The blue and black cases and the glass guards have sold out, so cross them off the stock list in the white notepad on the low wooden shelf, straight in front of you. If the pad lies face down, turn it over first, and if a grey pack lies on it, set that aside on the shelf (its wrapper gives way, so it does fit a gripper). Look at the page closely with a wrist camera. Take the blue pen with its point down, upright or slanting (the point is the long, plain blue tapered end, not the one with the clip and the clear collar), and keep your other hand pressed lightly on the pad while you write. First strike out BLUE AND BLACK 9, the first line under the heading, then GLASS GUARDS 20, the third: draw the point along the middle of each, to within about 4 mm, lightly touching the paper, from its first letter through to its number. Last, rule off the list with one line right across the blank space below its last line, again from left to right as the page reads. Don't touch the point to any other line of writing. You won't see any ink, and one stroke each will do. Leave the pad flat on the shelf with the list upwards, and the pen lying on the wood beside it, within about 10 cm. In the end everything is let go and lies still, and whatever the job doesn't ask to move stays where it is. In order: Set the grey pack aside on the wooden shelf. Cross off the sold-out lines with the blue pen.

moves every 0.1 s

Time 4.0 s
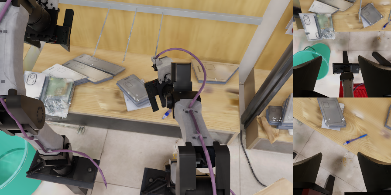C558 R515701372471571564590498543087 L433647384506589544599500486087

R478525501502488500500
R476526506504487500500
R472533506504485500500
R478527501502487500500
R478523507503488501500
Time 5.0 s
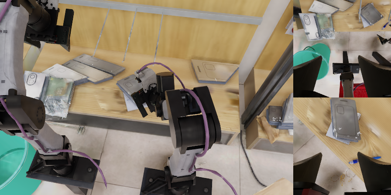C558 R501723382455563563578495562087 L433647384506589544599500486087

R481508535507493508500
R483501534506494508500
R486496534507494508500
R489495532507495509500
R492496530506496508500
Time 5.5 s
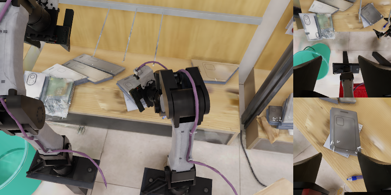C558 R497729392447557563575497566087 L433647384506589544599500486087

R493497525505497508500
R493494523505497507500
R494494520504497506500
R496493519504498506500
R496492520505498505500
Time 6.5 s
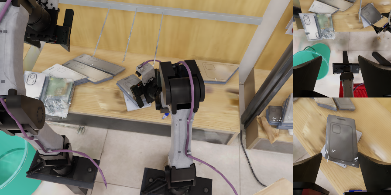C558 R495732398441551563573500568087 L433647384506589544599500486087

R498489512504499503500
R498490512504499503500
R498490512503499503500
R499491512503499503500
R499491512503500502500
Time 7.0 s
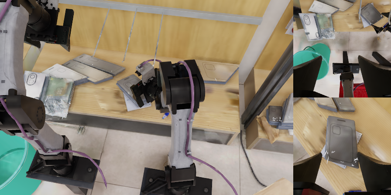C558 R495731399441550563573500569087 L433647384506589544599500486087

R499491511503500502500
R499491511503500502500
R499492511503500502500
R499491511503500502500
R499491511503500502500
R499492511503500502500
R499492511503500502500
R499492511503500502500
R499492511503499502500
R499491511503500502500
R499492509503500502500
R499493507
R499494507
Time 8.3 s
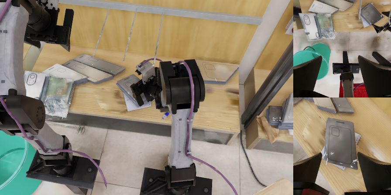C558 R495731400440549564573500568087 L433647384506589544599500486087

R499494506
R499495506
R499495506
R499495506
R496501507
R492507508501500500500
R491512508
R491513508
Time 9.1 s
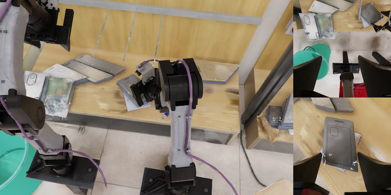C558 R494734401441549564574500568087 L433647384506589544599500486087

R490512508
R490511507
R492507506
R492505506
R493504507
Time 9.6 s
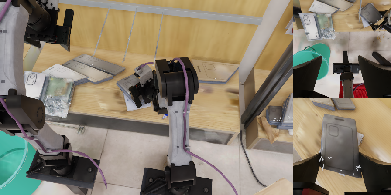C558 R493739402441549564574500568087 L433647384506589544599500486087

R492505506502500501500
R492505505
R493503504501500500460
R494500504501500500460
R494497504501500500460
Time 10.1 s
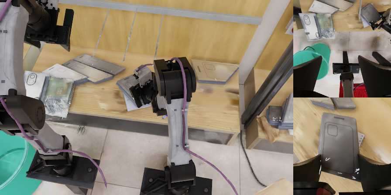C558 R492741403441549565574500567075 L433647384506589544599500486087

R494498504501500500460
R494497504502500500460
R496497504501499501490
R499496504
R499496504
R497496503
R496496503
R497496503
R497496503
R497496503
R496496503
R497496503
R496496503
R497496503
R497496503
R497496503
R497496503
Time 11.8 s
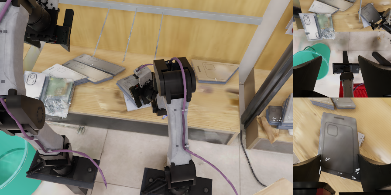C558 R492741403441549565574500567075 L433647384506589544599500486087

R496496503
R497496503
R498496503
R498496503
R498496503
R498496503
R498496503
R498496503
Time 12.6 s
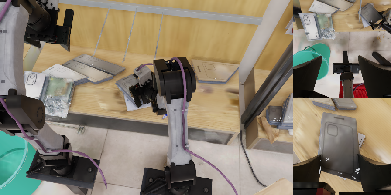C558 R492741403440548564573501568075 L433647384506589544599500486087

R499497502
R499498501
R499498501
R500498501
R501485499
R501471496
R511471509
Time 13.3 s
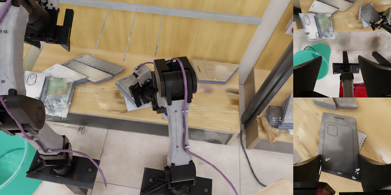C558 R492740402440550562573503568075 L433647384506589544599500486087

R521477522504499500490
R526487528504499500490
R529489533506499499490
R526494533505498499490
R523501525502497499490
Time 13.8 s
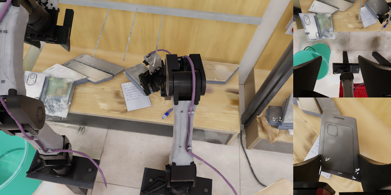C558 R501734413441548564574502567075 L433647384506589544599500486087

R524504525502498499490
R526502528503497500490
R523500527503498500490
R524500527503498499490
R520501525503498499490
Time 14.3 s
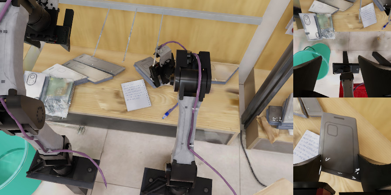C558 R512736425441548564574503567075 L433647384506589544599500486087

R519502524503497499490
R515502517502498499490
R511505513502498499490
R508508510
R506510509
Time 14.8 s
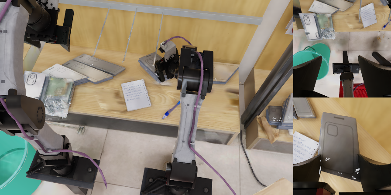C558 R516737432440548564574501567075 L433647384506589544599500486087

R506509505
R504508503
R503507503
R502508502
R502509502
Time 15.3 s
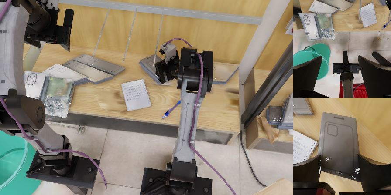C558 R517741432440549563574503568075 L433647384506589544599500486087

R501508503
R502504504
R502501503
R502499503503500499490
R502499503
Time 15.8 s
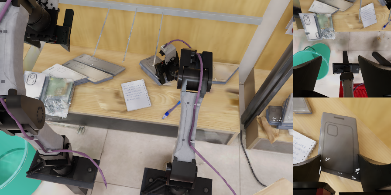C558 R517743433440548564574502568075 L433647384506589544599500486087

R501500502
hold
hold
R501501501
R501502501
R501502500
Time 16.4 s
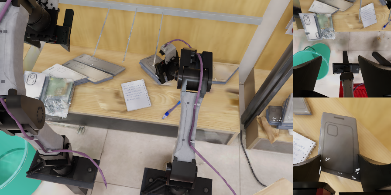C558 R517742433440548564574501568075 L433647384506589544599500486087

R501502499
R501502499
R501502499
R501502499
R501502499
R501502499
R501503499
R501502499
R501502499
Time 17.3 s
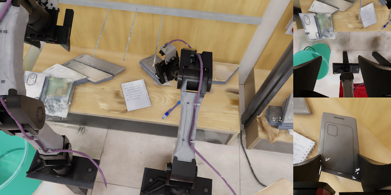C558 R517743433440548565573500568075 L433647384506589544599500486087

hold
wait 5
R501501499500500500514 L498514504501495497489
R501501499500500500513 L497529508503490495489
R501501499500500500512 L496535506502487493493
R500503498 L496534502502486492488
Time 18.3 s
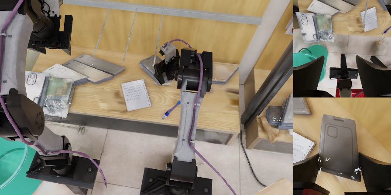C558 R517742434440547565573499568087 L432657387505589546600497494074

R500503498 L497533503504486492488
R500503498 L498536503504486491493
R500503498 L500524500502490493500
R503492493 L500524500502490492489
R505481489 L501527504505489492489
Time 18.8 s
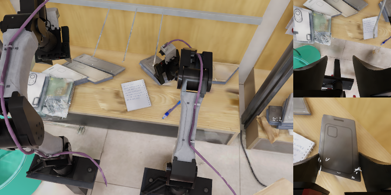C558 R517742434440547565573499568087 L431670389504587550599491507060

R507471486 L500535503504487491494
R505468491 L502524499502491493500
R505461496 L502524501503491492489
R505464492501499499500 L503526505506490492488
R506466488 L503534504505488491493
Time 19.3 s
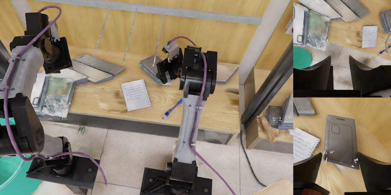C558 R520736430440549564574502568087 L430684392503583556597484520043

R512470486501496494493 L506538502503488491488
R516476482502494490493 L508538503504488491488
R519481480503492486495 L509538504504488492493
R514484485504493488500 L507527501502490494500
R512486487504492487492 L511528500501491494488
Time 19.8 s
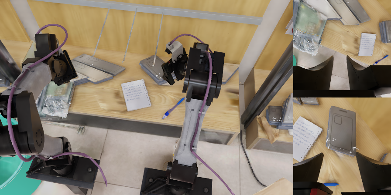C558 R525731423441557558568497573078 L433700394502579562590472533029

R512490484503491486492 L514532503502491495488
R514491482503491484500 L517540502502490494493
R513489488504493487500 L513534498499491495500
R512491488504492486494 L516531498501490494489
R511496484502490485494 L521529502505489494489
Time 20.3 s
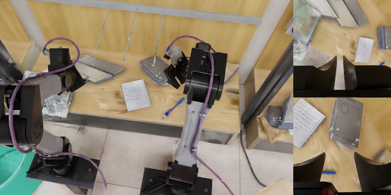C558 R529731416443565550559489580069 L439713396501574567585464539011

R511497483501489484500 L525533500505488493494
R511497484501489483494 L527534495504487492493
R510497487502488482494 L529531495505487492493
R509496489502488482500 L528528495506487492500
R506495490502487482494 L529525494506487491500
